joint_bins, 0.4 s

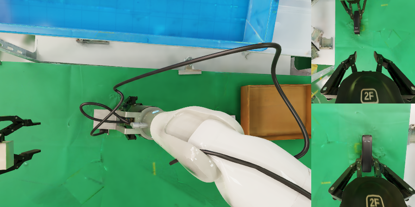R joints 107 -84 -101 55 -80 -54 47, 422 36 15, 2 34 -94, 100 -6 0, 33. L joints -123 38 103 -59 59 78 0, 381 244 131, 0 -43 -90, -100 1 -1, 64. Camera 467 -11 679, -1 -9 -100, -2 -100 9

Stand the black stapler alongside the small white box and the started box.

132 131 131 127 134 119 112 58 128 128 128 128 128 128 128 170
